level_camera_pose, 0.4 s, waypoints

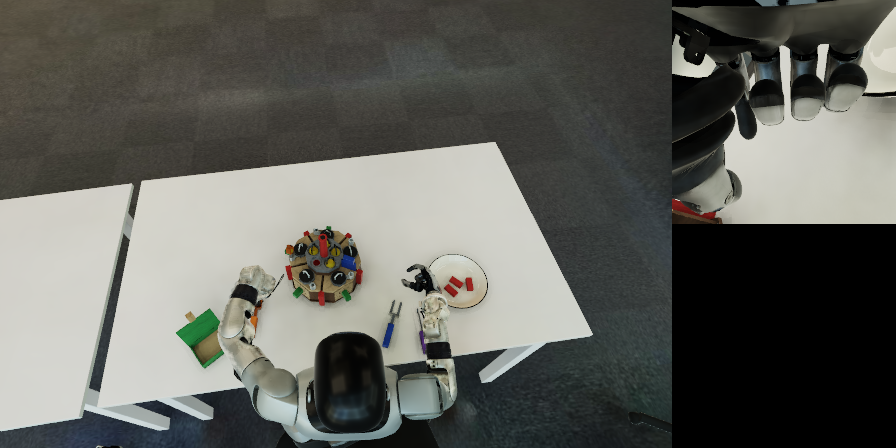R 187 1039 507, -75 53 40, -51 -9 -85, 32, tips -13 -74 136, -14 -119 135, 2 -82 86, 16 -84 82, 28 -86 76. L -268 1054 458, 22 93 30, -97 20 10, 16, tips 16 82 133, 14 112 132, 17 82 84, 30 83 78, 44 87 71. Camera 1121, -2 83 56, 100 2 0
R547760377425553540449491415032t500500500i500500500m500500500r500500500l500500500 L433764364522593530403520510016t500500500i500500500m500500500r500500500l500500500

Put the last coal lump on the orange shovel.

R547760377425553540449491415034t500499500i500501500 L433766368519593533402517507000
